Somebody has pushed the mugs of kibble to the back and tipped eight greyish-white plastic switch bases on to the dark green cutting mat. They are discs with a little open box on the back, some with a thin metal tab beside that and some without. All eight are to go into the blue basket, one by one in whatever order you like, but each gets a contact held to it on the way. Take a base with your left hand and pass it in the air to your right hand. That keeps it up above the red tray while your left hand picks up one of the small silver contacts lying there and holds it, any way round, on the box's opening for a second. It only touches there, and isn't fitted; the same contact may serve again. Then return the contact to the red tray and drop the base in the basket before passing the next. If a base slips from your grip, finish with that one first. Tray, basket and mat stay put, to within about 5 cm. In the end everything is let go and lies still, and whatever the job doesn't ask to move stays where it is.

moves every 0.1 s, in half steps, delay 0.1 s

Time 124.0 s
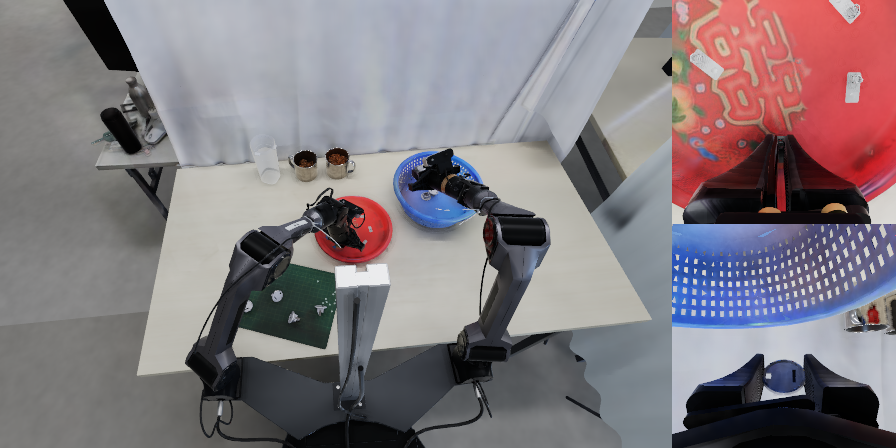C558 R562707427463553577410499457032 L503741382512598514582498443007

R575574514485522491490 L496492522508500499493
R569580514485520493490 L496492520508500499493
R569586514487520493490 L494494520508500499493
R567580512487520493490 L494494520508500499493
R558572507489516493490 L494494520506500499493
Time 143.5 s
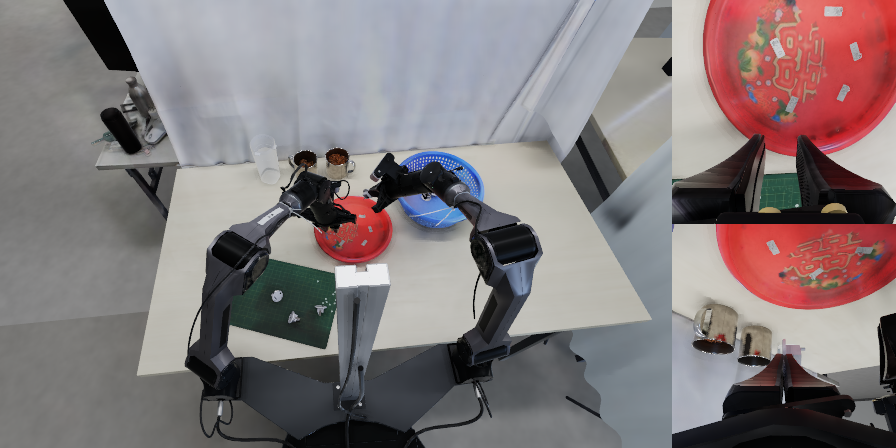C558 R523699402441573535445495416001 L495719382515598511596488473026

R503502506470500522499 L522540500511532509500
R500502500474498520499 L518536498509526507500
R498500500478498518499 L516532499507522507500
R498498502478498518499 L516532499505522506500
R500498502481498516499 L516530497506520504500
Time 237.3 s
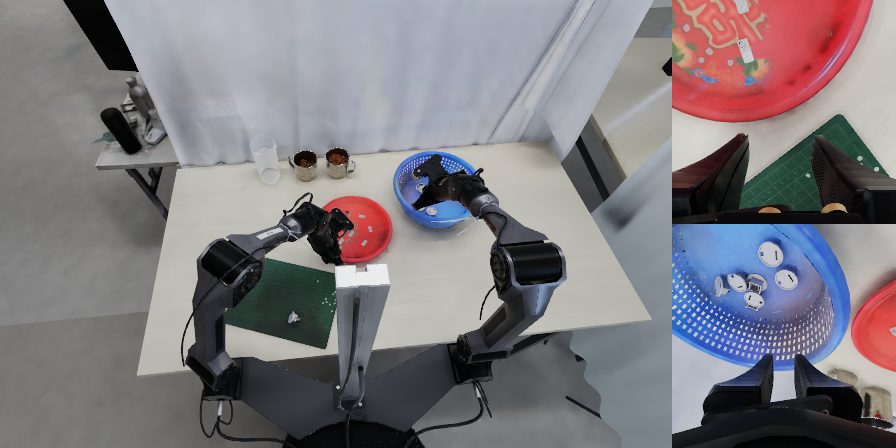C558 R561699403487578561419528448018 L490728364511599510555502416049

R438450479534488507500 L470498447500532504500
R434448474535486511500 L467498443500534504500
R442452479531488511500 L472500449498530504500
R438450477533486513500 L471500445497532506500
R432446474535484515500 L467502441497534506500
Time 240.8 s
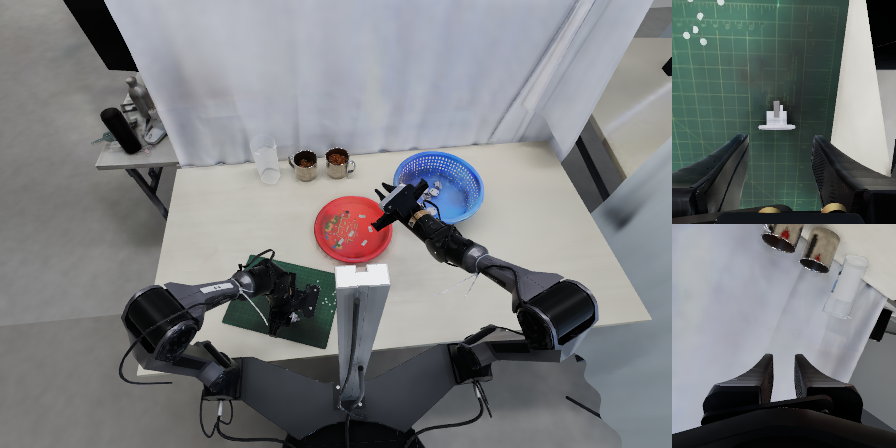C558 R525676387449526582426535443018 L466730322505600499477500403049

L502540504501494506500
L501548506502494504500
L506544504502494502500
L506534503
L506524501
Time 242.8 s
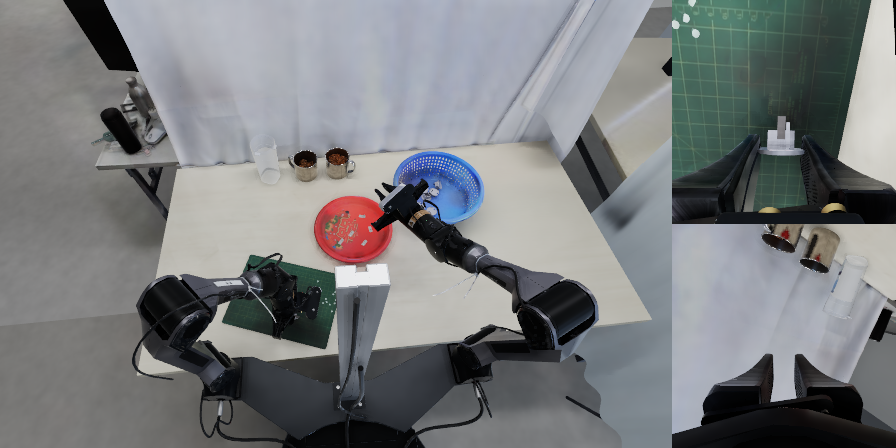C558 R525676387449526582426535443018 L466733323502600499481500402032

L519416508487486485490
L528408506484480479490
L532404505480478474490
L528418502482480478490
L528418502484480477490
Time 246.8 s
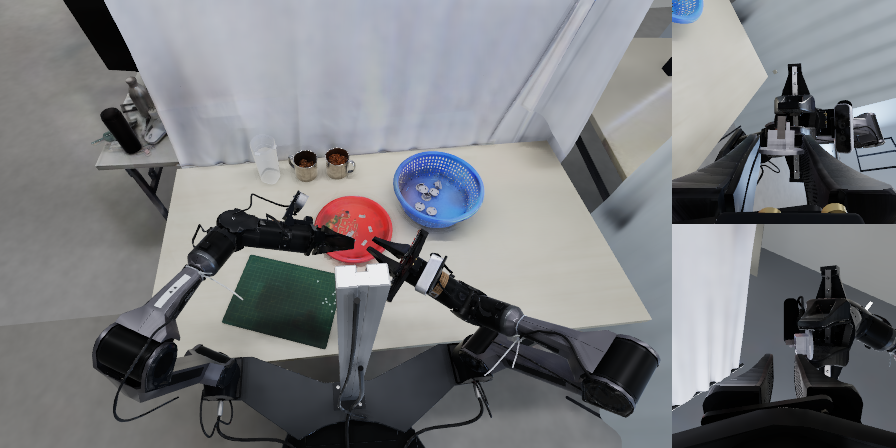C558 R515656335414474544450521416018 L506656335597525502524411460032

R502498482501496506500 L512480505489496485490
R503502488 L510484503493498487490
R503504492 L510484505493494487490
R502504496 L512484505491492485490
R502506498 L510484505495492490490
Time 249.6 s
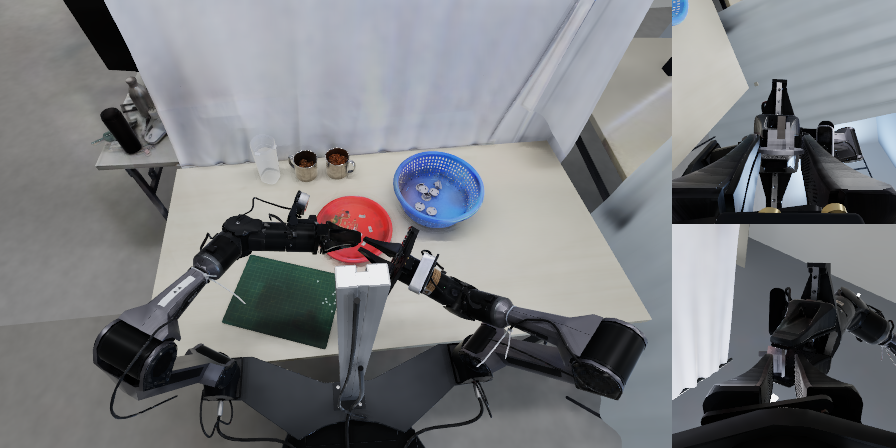C558 R510655335412472539455523414018 L509653337599515506516407468032

R490488505
R492488503
R494488503
R496490504
R498490504
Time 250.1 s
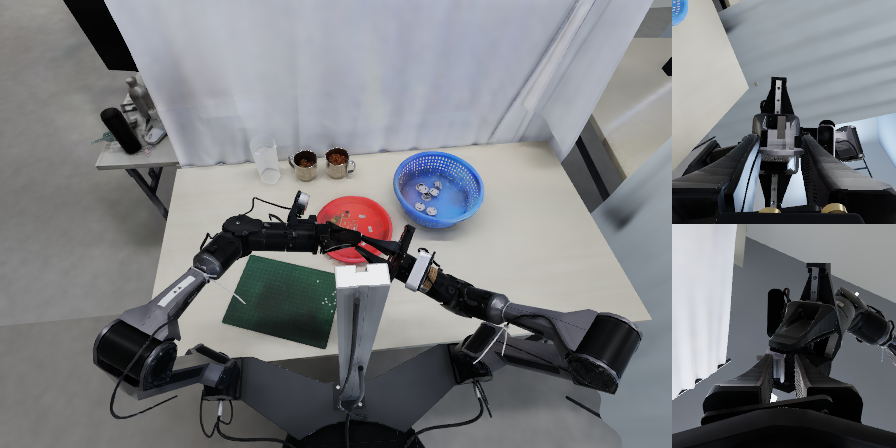C558 R509654336412472538455524414018 L509653337599515506516407468032

R498492504
R498490504
R498492502502500502481
R498494502500500502481
R498496500500500500493
hold
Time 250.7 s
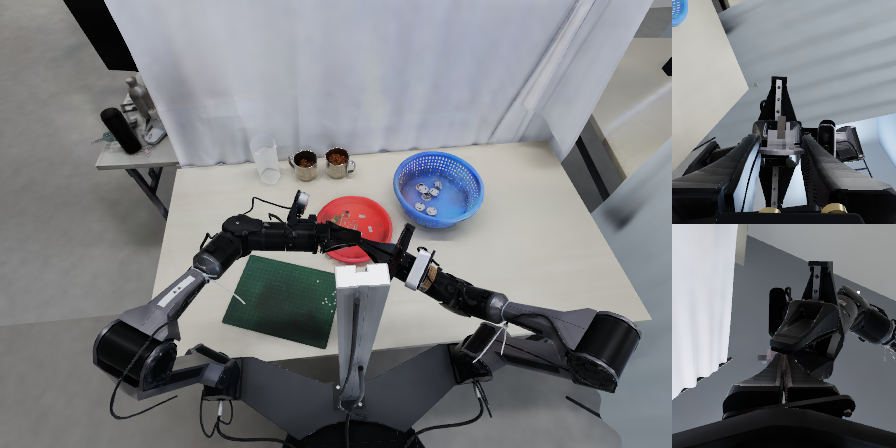C558 R509654336412471538455523414001 L509652337599515506516407468032

hold
hold
L500502498498500500514
L500504498498500500513
L500504498498502500511
hold
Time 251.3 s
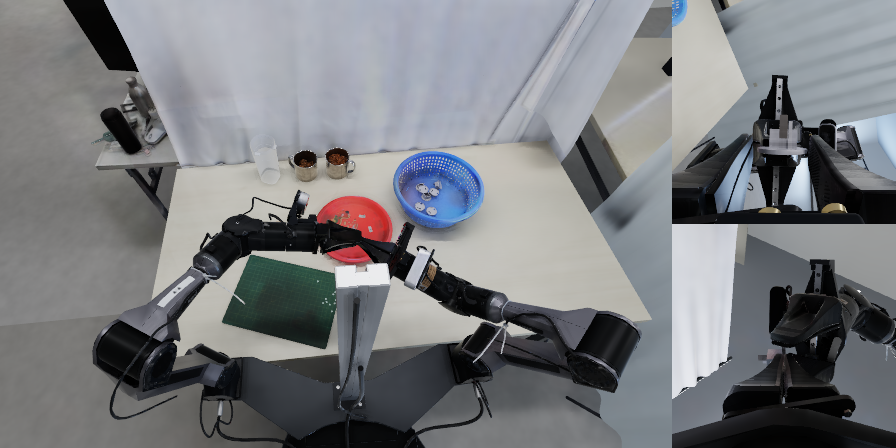C558 R508653336412470538455523414001 L509652337599515506516407468044

R503506508506500495499 L476500500500498502500
R505504514513500489499 L456498500
R508504529524498480499 L447510506503494508500
R507504537530496474499 L451522510507492515500
R507506539531496470499 L470550524504498524500
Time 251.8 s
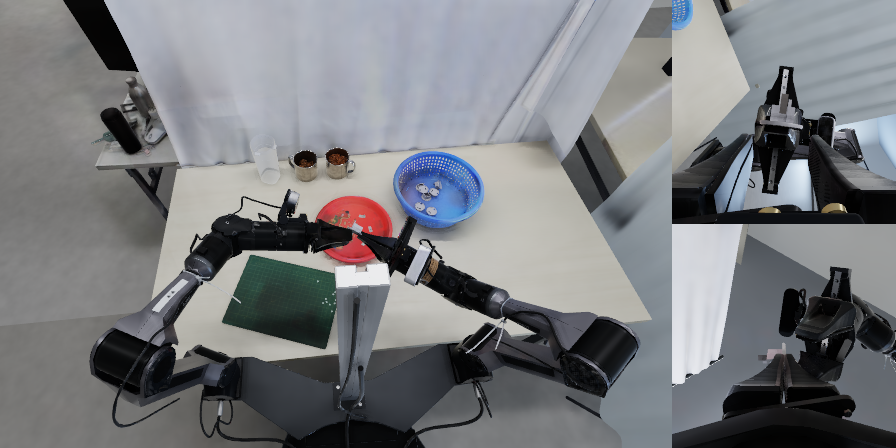C558 R510653341410475536457538418001 L503653337598517508519407468044

R507510535528496472499 L485570535501502532500
R506510527522496478499 L495568536499506532500
R506512527520498478499 L498570544501502534500
R506512529522498476499 L498574548505500535500
R506512529520500478499 L498566548505496533500
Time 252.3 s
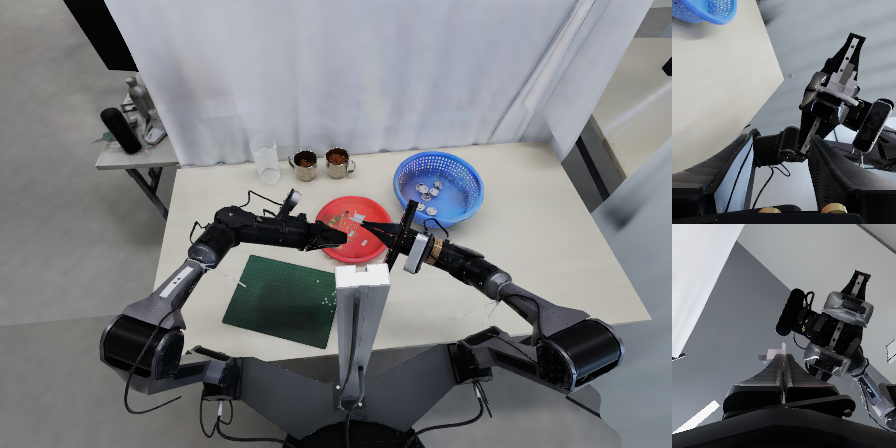C558 R511653347406484531465558426001 L501664343593535506535412467044

R507516531522500478499 L498570548507496533481
R509516533524500476499 L500572552507496537481
R507516531522500478499 L498566548507496533490
R507518531522500478499 L498568550507496535500
R509520533524500476499 L498572552509496535500
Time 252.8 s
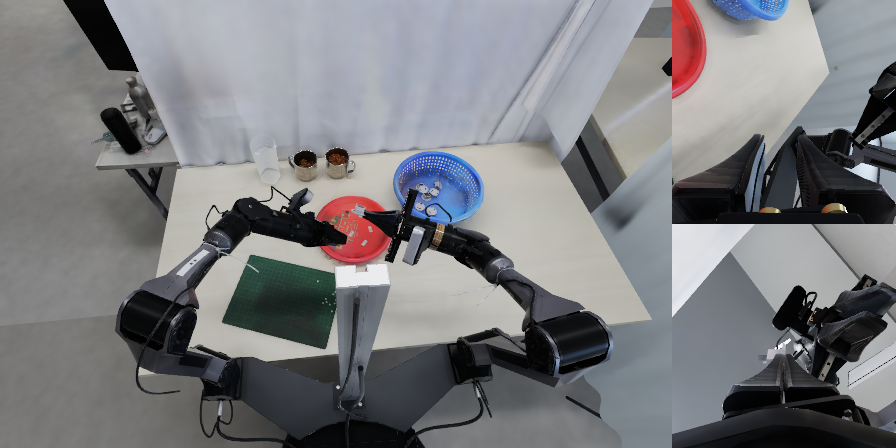C558 R512655354405495530477576440001 L501680351582557507555424465026

R509520533520500478499 L498564548509496533500
R511524535522498478499 L498566552509496533500
R511526539522498476499 L497570556509496535500
R511526535520498480499 L498562552507496531500
R511526535522496478499 L498566552509496533500
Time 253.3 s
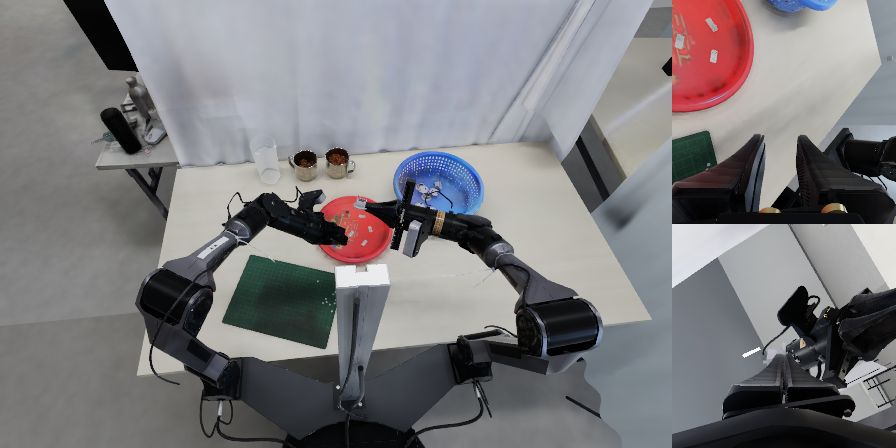C558 R514658361404505529491589455001 L502695359567574508571440463026

R511530539524496478499 L497568554509496535500
R511528535522496480499 L500560552509496533500
R511532537524496480499 L497562554509496533500
R513534539524496478499 L497566558511496535500
R511532537522496480499 L497558554511496531500
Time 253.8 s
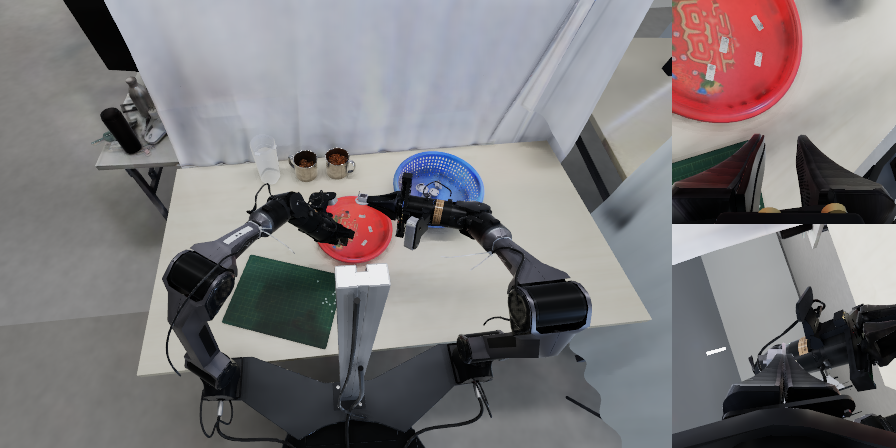C558 R516663369405514528506596472001 L502708366548587510583459462026

R513534537522496480499 L497560556511496533500
R513538541524498478499 L499564558511498533500
R513536537522500478499 L499556554512498529500
R515540539522502478499 L500560552511498531500
R515540539520504478499 L500556552511498531500
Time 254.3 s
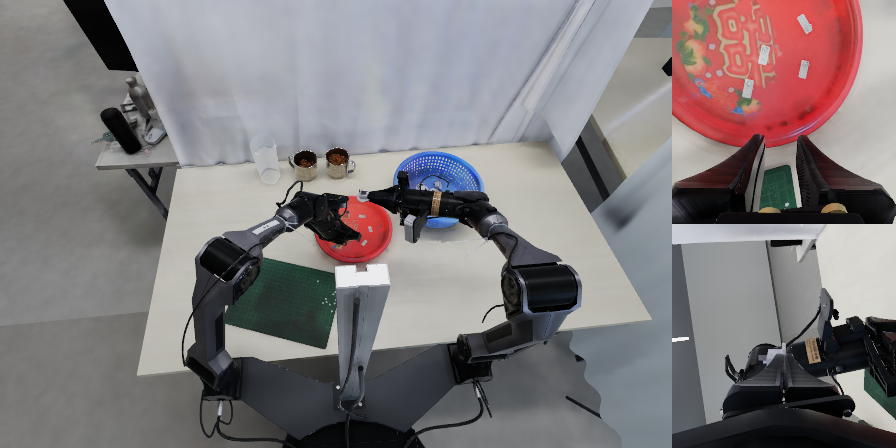C558 R517668375407523528520597490001 L501722375527595513590480461026

R515540539520504480499 L502552550510498529500
R512530529513504485499 L497534536506498521500
R512530527513502485499 L496524526505498514500
R512530527513502485499 L498516522505498512500
R512532529513502485499 L500514522505500510500
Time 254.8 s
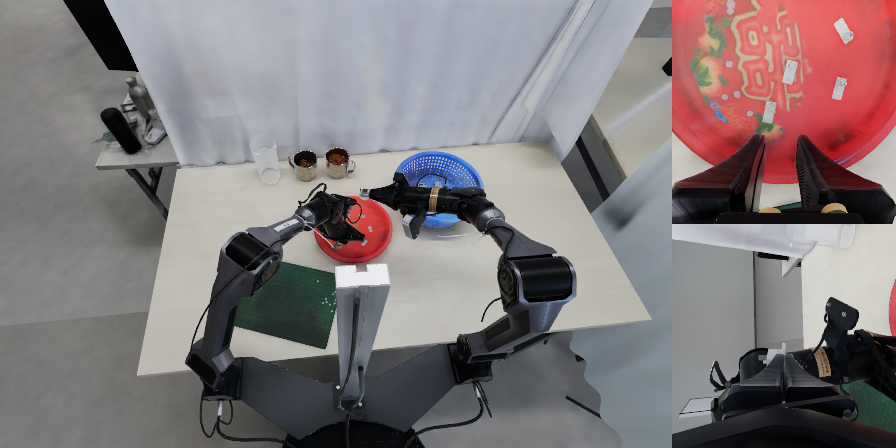C558 R518673381410529532532595503001 L501731380513598516592494462026

R512530525511502487499 L498512520505500510500
R510528523509502489499 L499510516505500508500
R508524519507502489499 L499504514506500504500
R508524519507502491499 L499500510
R509524517507502491499 L499496510
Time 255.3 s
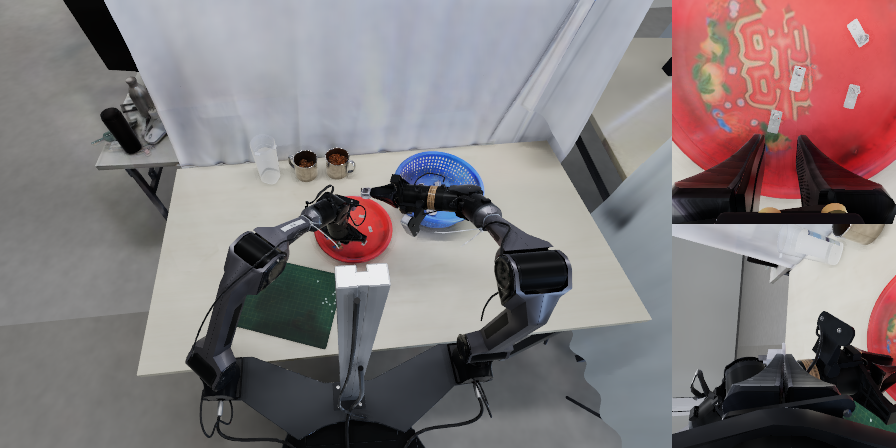C558 R520677385412533535539591511001 L501733382509598517592499461026

R509524517507502491499 L499496510
R507518513503502494499 L499496510
R505512508 L501496510
R504510504 L501496510
R504510504 L501496508
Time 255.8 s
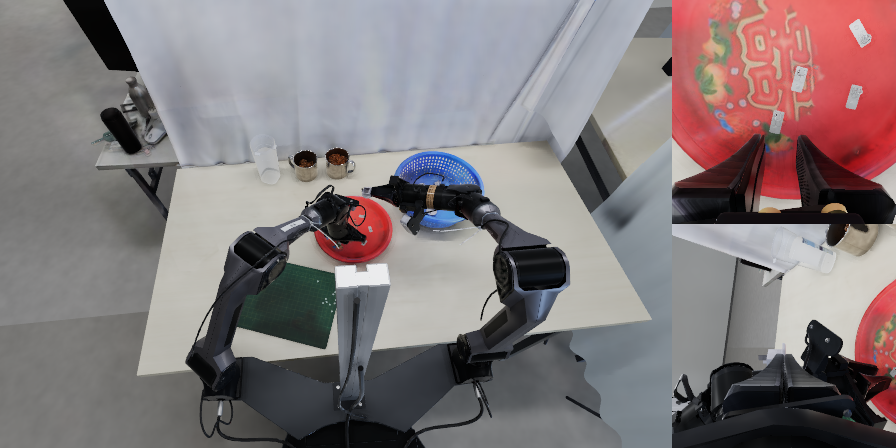C558 R520679386413535536542590515001 L501733382508598518592500461026

R506510504 L503496506
R506510504 L504498504
R504508502
R502506500
hold
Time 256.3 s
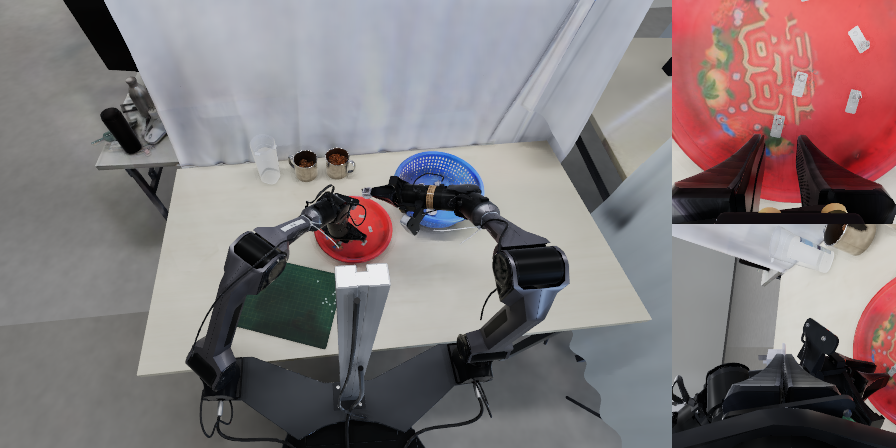C558 R520679387414535536542590514001 L501733383508598519592500461026

hold
L500516504
L497532510
L497540510
L497540510498502502500
L495530508
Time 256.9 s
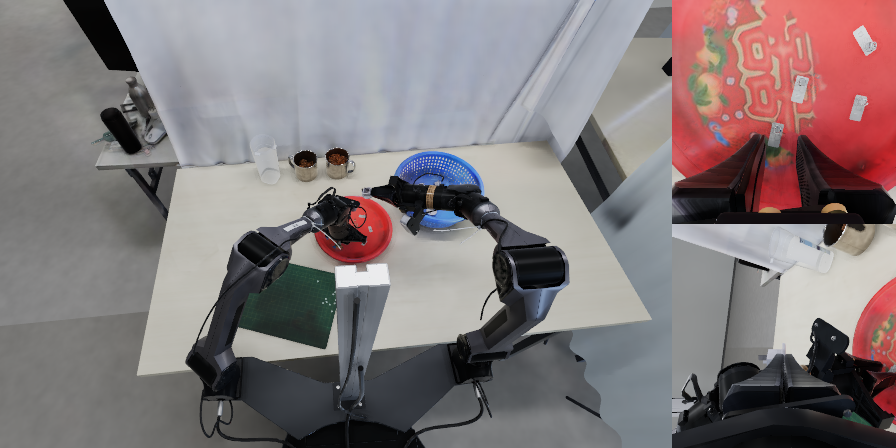C558 R520679387414535536542590514001 L502737384509598519592499461026

L495520508
L496510506
L496504506
L496502504
L496502504
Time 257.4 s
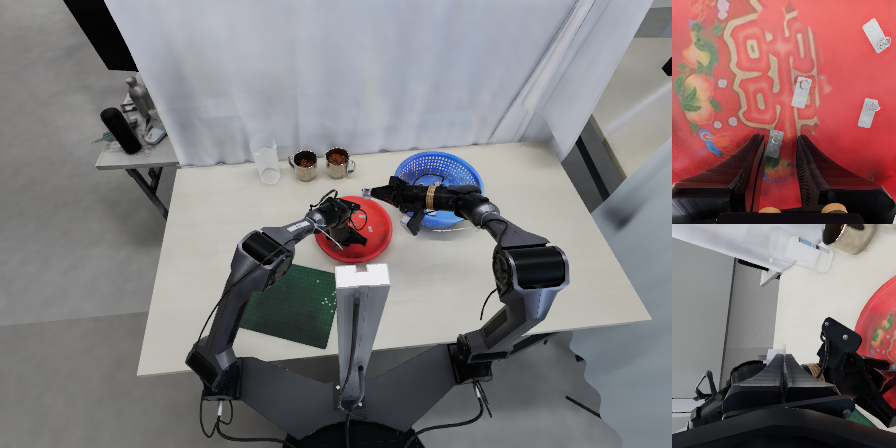C558 R520680386414536536542590513001 L502741384508598518592500460026

L494502503
L494502503
L494502503
L496502502
L498502500500500500474
L500502498500500500474
L486482479500500500488
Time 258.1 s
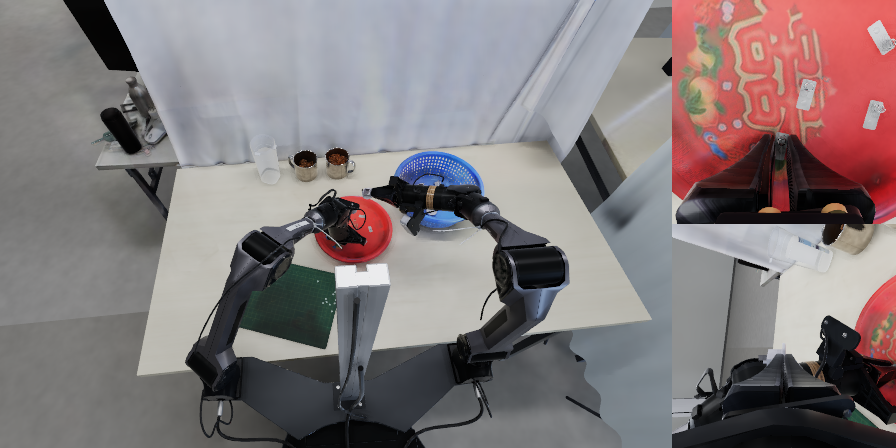C558 R520680386414536536542590513001 L502741385508598519592500460007

L473464460500500500493
L471460457500500500493
L475446462502506498493
L477436460504512496493
L477434458504516496493
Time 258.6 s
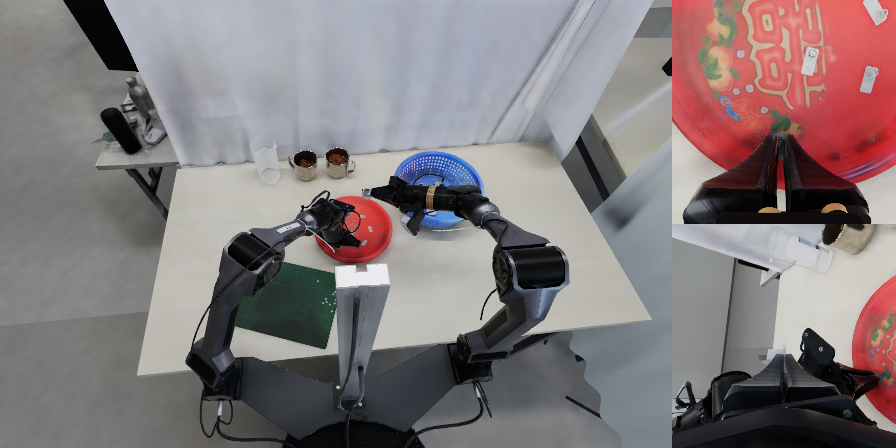C558 R520680386414536536542590513001 L496733378509598519590500457007

L483424462504526494493
L487420465506534495493
L490436471504530494493
L494440473504532496493
L498440476504538494493
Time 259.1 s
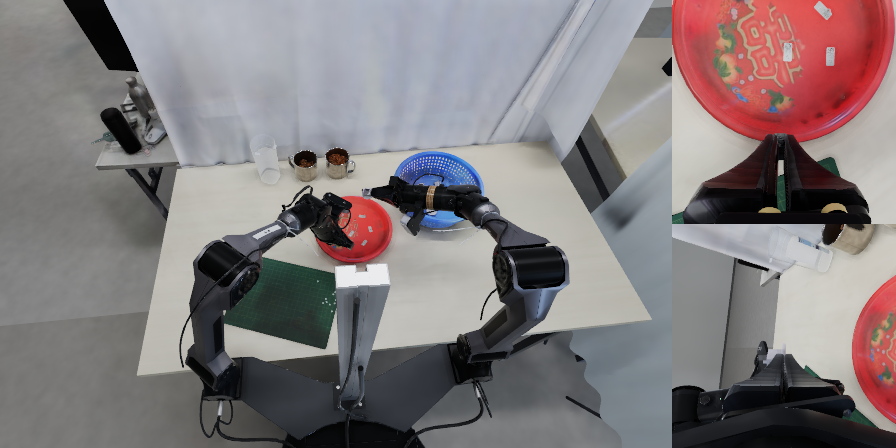C558 R520680386414536536542590513001 L495718374517596523580500440007

L507440485506544495493
L514444495507548493493
R496524498 L522450504507548493493
R491548493 L527448510509548491493
R485572491 L525454510509544491493
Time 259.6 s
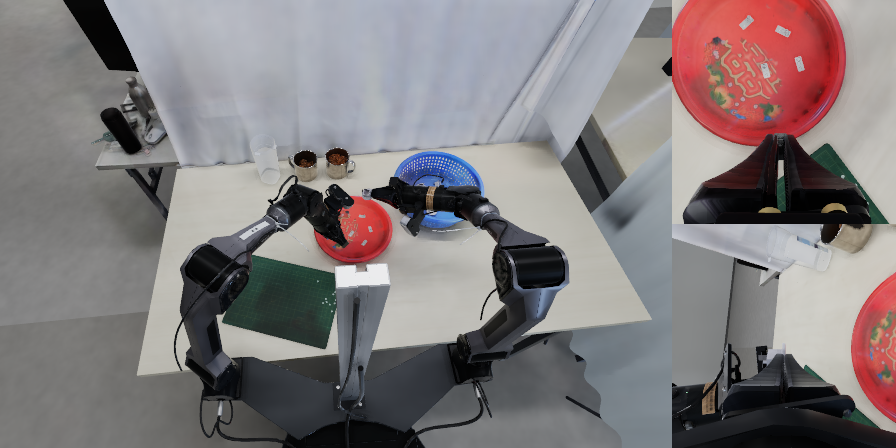C558 R521683386414536536542590511001 L498707375529593522557501418007

R481580488 L524464506507538493493
R479578488 L520474504503534494493
R483552492 L514484499500524498493
R481542492 L512484497498520498493
R479534490 L512484497498518496493
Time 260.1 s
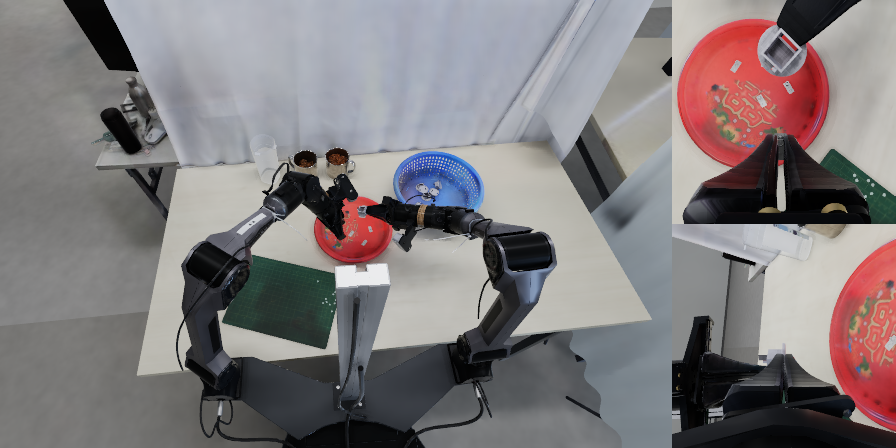C558 R518697384414536536543590511001 L501701378537591519538504408007

R477534490 L512484497498518496493
R479530490 L512486497500516496493
R483524492 L510490497498514498493
R485520493 L508492495498512498493
R486516495 L506492495498510498493
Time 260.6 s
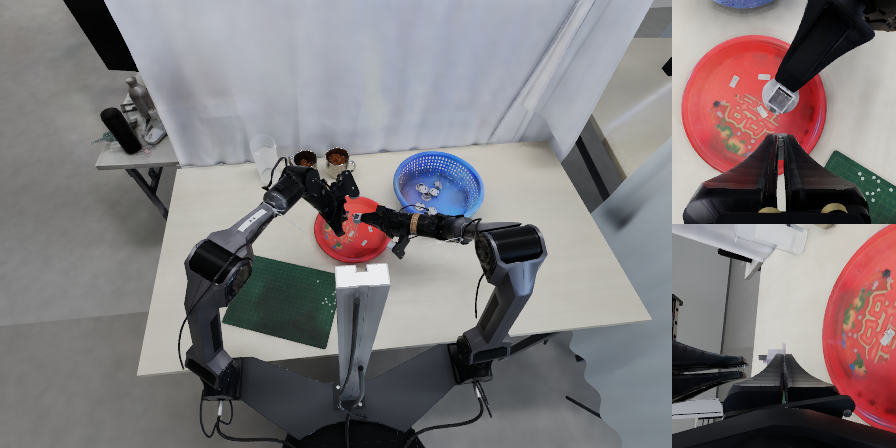C558 R515704382414536536543590512001 L503698379541590517528505404007

R488510495 L505494492496508498493
R487504493 L508492495496510498493
R483500492 L510490497498512496493
R481498490 L510488497498514496493
R485498493 L508490495498510498493
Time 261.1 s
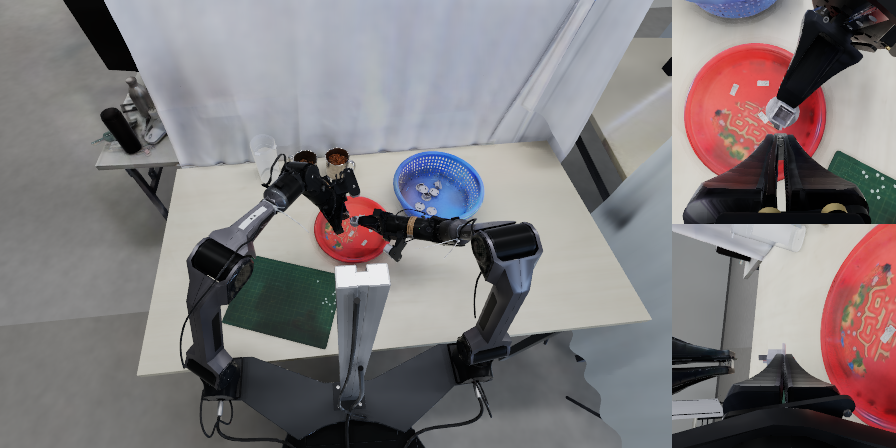C558 R513705381414536536543590512001 L504697380543589516522507403007

R490498495 L505494492496506498493
R494496497 L503498490
R494496497 L503500490
R494496497 L503500490
R494496497 L503500490
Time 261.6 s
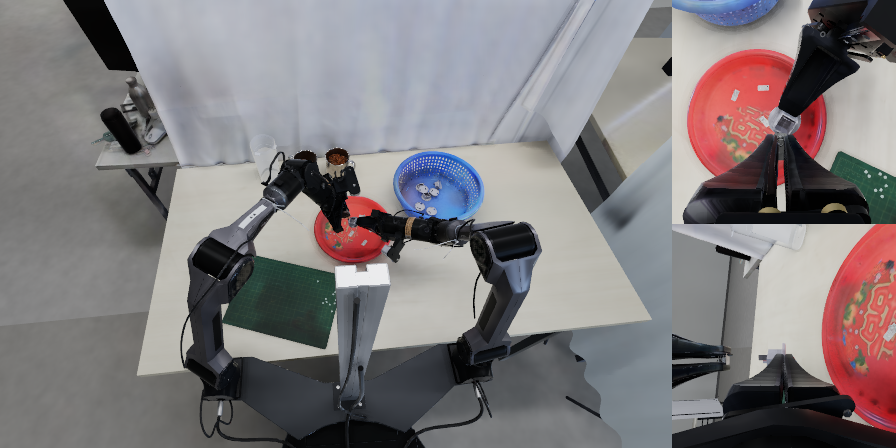C558 R512706381414536536543590512001 L504696380544588515520507402007

R496496498 L503500492
R496496500 L502500496
R498498500
hold
hold
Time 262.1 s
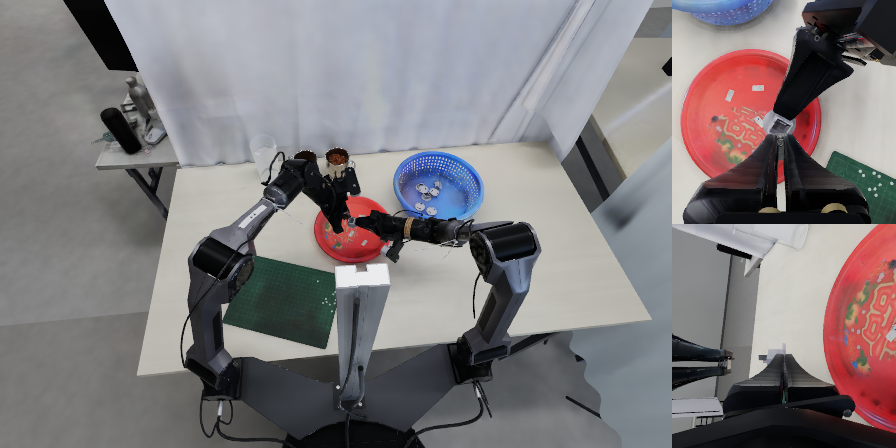C558 R512705381414536536543589513001 L505696379545588513519505402007

hold
L510512505
L517520508500498498493
L521524508
L519516508
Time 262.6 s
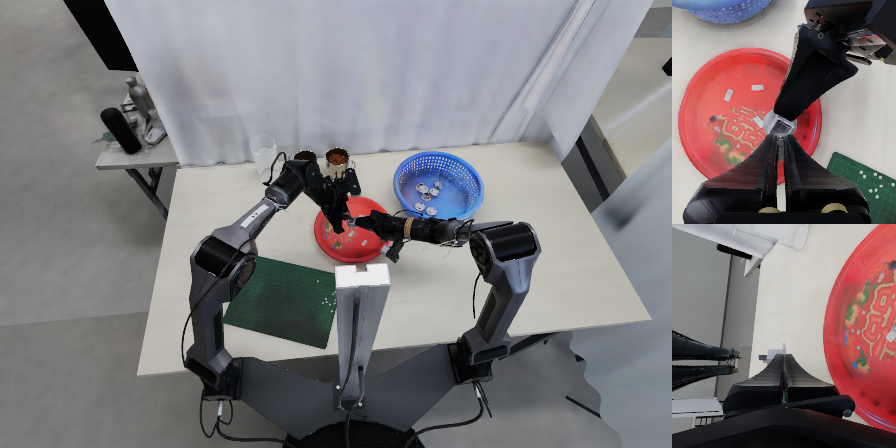C558 R512705381414536536543589513001 L505699380545589512520504402007

L520514506
L518514504
L518514506
L518514506
L518514504504498496493
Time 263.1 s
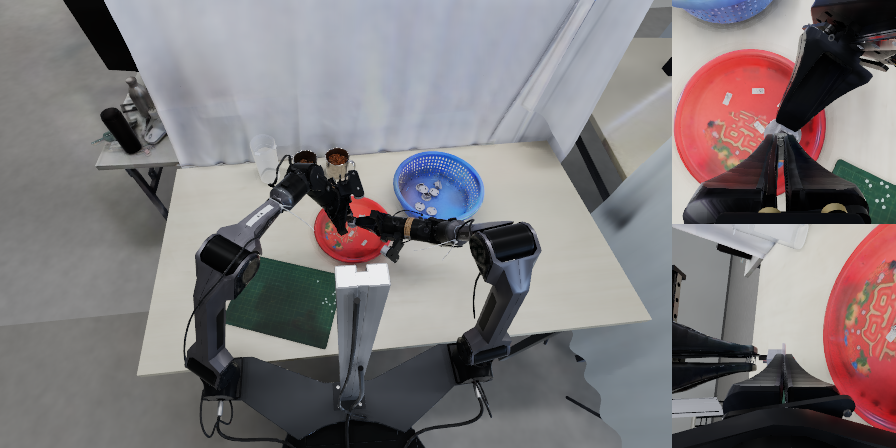C558 R512705381414536536543589513001 L507702381545589513520504402007

L518514504
L514512501
L510510499
L508510499
L506510497
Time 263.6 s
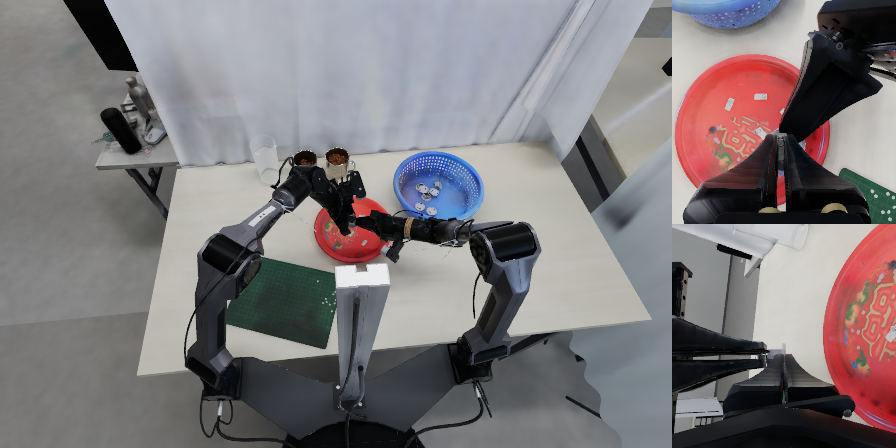C558 R512705381414536536543589513001 L509702382546588515521505402007

L506510497
L506510497
L506508497
L504508496
R498496500 L502506496
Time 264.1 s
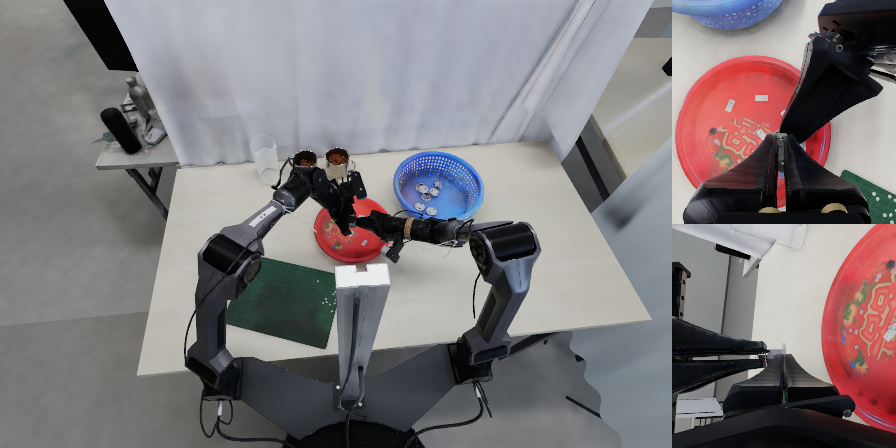C558 R512706381414537536543589512001 L510703382546587516521506402007

R498494500 L500506496
R498494500 L500504496
R498494500 L500504496
R498494500 L500504496
R498494500 L500502496
R498494500 L500502496
R498494500
R498494500
R498496500
R498494500
R498496500
R498496500
R498496500
R498496500
R498496500
R498496500
R498496500
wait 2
R507490507502508498499 L480490480
R517484511506514495499 L459482462
R519486512506514495499 L463482469
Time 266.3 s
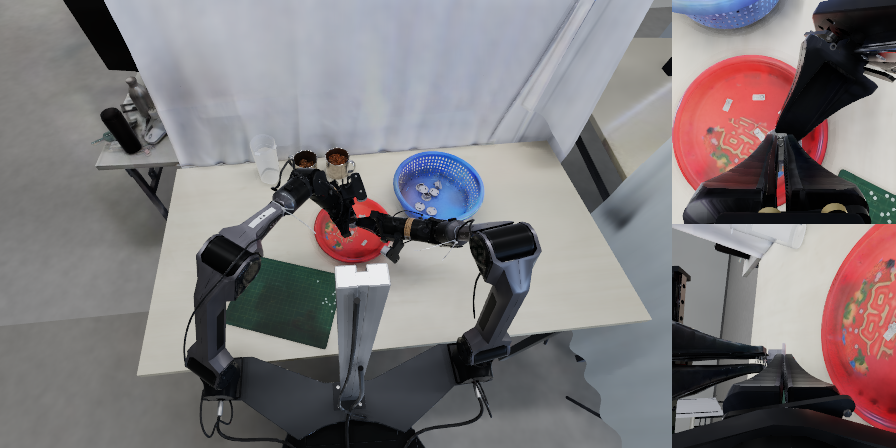C558 R512704380414536537543589513001 L508702378546588514520505402007

R538486525507524487499 L456494476498490504493
R553490535508534479499 L447502483496478506493
R573504540505544468499 L454512502495464508493
R585516543501550464499 L468522527499454508493
R592522546497552464499 L484538547499448510493
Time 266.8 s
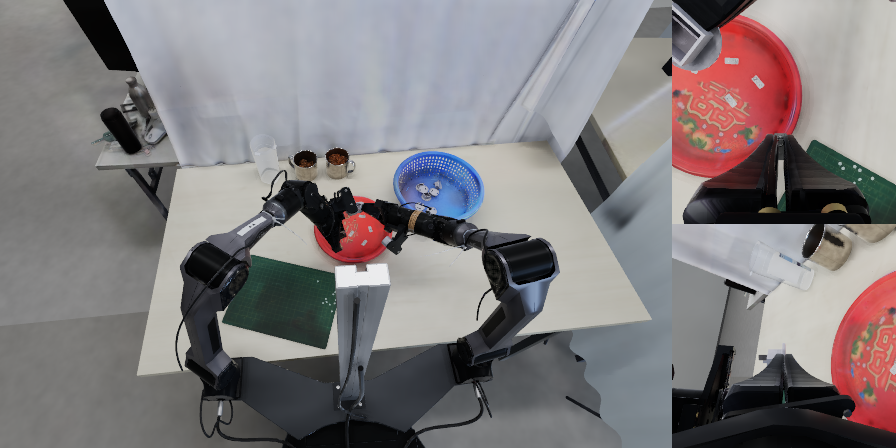C558 R518693387425534556550585515001 L501708371538592511532498405007

R596526546493554465499 L495550554499446510493
R599530545487554465499 L499558556497446510493
R601532545483554466499 L503556562499446510493
R600534547479552468499 L506550567501446508493
R603536545474552472499 L508548567501448508493
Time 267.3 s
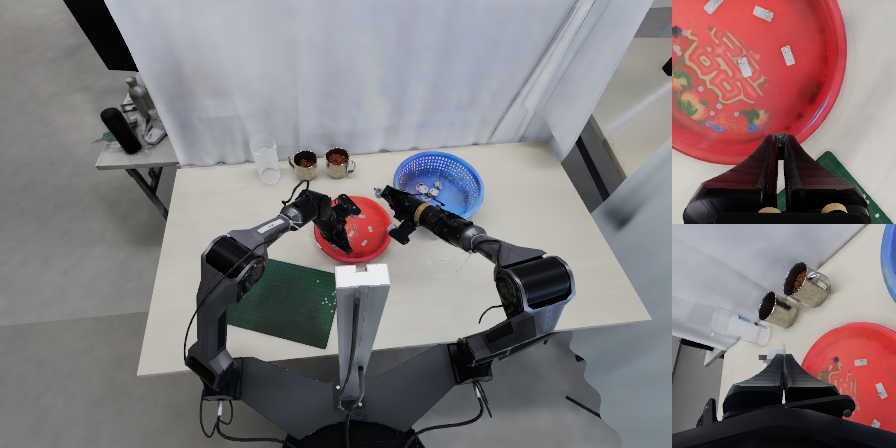C558 R532690396452544576564577496001 L501725375522597513562496422007

R599542541470550473499 L507552563501452506493
R597546534468548477499 L507556561501456506493
R578548523469538481499 L504536552504466502493
R580558523465538483499 L504518547508478501493
R588562526459540482499 L503502540510486499493
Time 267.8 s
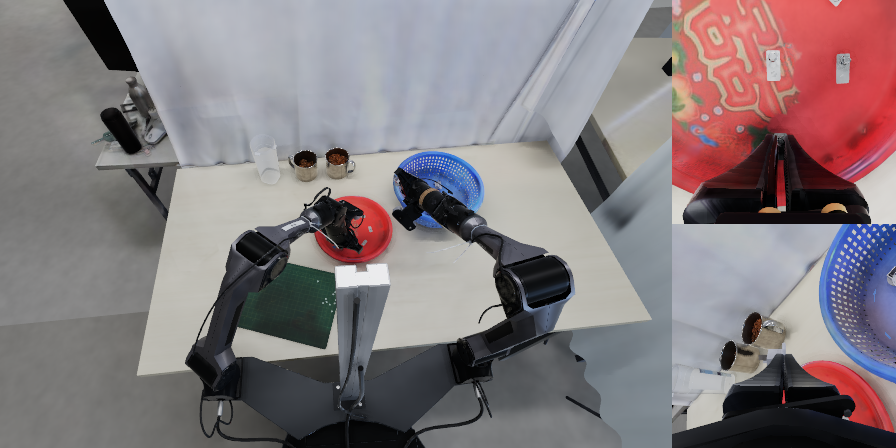C558 R544690405475555580565570472001 L501740380511599511580498440007

R594570526453542484499 L505494539512492495493
R594576522449542486499 L503492536512494495493
R593582516447542489499 L503492534510496495493
R593584514447540491499 L499492532510496497493
R592588510444538495499 L499492530508498497493
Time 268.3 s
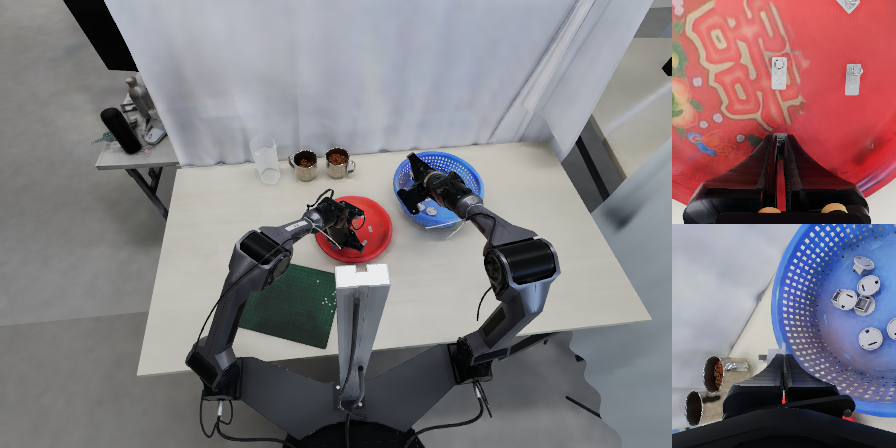C558 R558695414497571571556560443001 L502741381510599513581499442007

R588590507444536497499 L499492530508498497493
R584598505442534501499 L499492530508498497518
R580602501441532505499 L497492530508496497518
R559586487452522502499 L496492526508498497513
R548586480456516502499 L496490518506498499500
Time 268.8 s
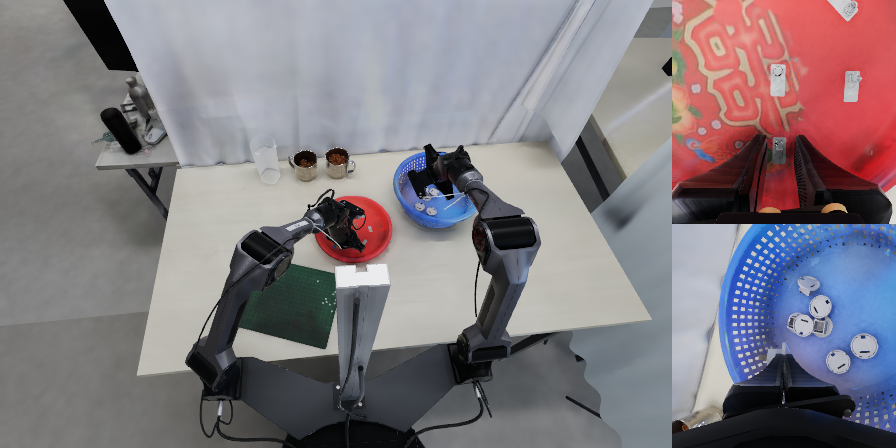C558 R571706422506586551538546419001 L503741382511598515581499442024

R540586477458512502499 L497492514
R536588477460510503499 L497492508
R536584473462510503499 L499492506
R533574471464508501499 L502494502
R527564468468504499499 L502494500
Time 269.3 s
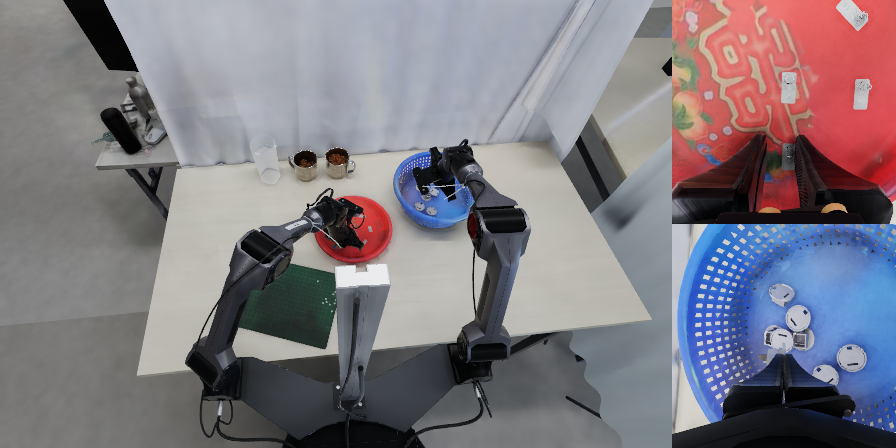C558 R575715425506591540530537412001 L502741384511598516582500442024

R523560466470502499499 L502494500
R519558463472502498499 L502494500
R519556463472502498499 L502496500
R519556463472502498499 L502496500
R519554463472502500499
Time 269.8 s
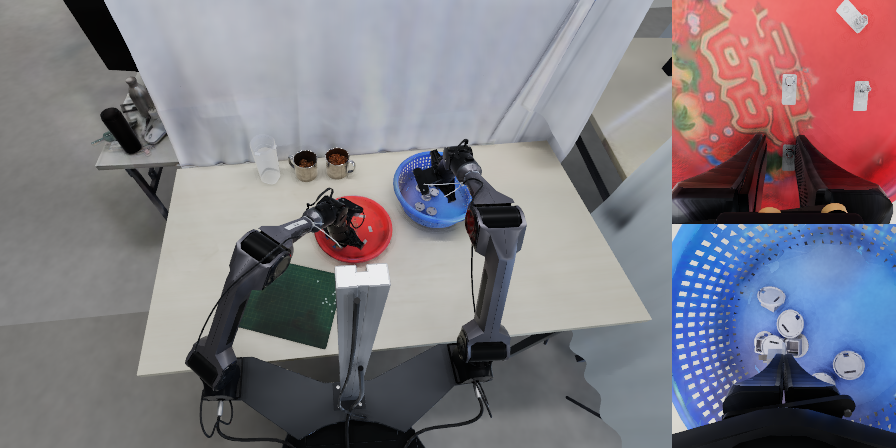C558 R576719425505593536529533410001 L502741384511598516582500442024

R519550461474502500499
R517544461474502498499
R515540461476502498499
R515538461476502498518
R516538459478500496518
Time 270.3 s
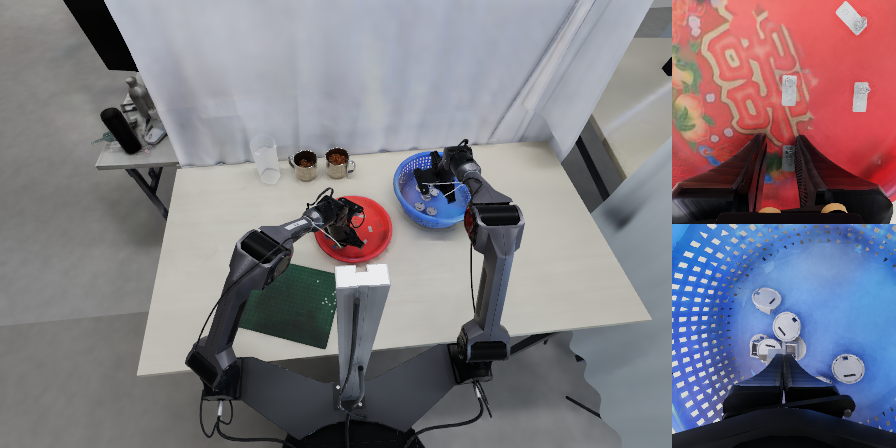C558 R577721426505594535528532410006 L502741384511598517582500442024

R516538459478500496513
R513532463480500498500
R511526471484500499500
R506516482490500499500
R503506490
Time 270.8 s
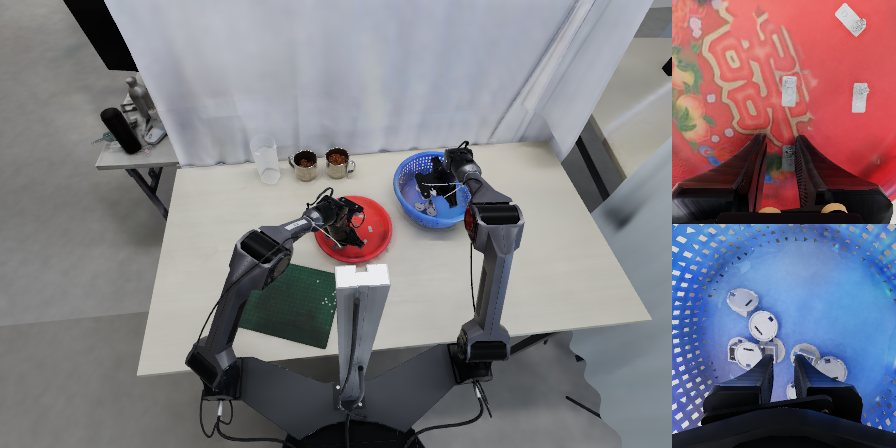C558 R579725421506596526528523407018 L502740384511598517582500442024

hold
hold
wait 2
R500468500 L498478498
R500438500 L498456498
R500398496506500499500 L488434497502498498500
